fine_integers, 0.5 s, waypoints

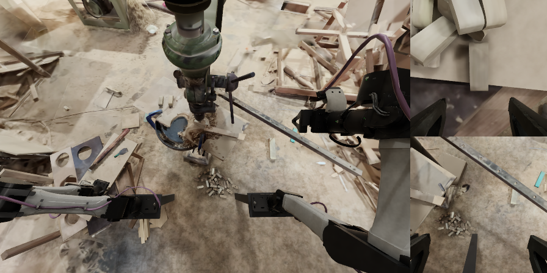R 271 -353 300, 45 1 -89, -1 -100 -1, 90. L 63 601 -165, 9 29 -95, 96 -29 0, 57. Camera 64 3 720, 35 -1 -94, -1 -100 1
27131,-35253,29961,-30456,166,-7296,8960,6292,60148,-16508,-23614,-17443,-3668,5728

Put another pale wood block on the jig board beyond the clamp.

27129,-35243,29967,-30453,162,-7298,8960,6916,62020,-21357,-23463,-17335,-3974,5846
